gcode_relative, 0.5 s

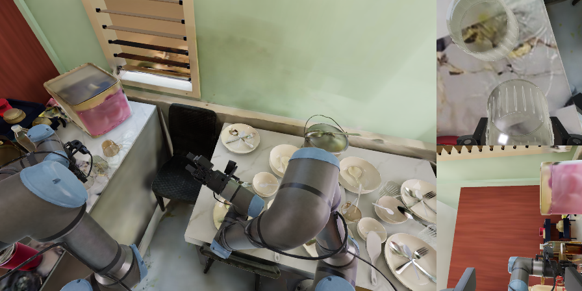R 428 80 288, 55 82 19, 10 16 -98, 88. L 485 607 73, 0 0 -100, -56 -83 0, 64. Camera -42 -29 953, 63 -1 -78, -1 -100 1

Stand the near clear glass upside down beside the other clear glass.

T2 G91 G1 X-0.5 Y-0.2 Z-16.7 A0.0 B0.0 C0.0 S23.3
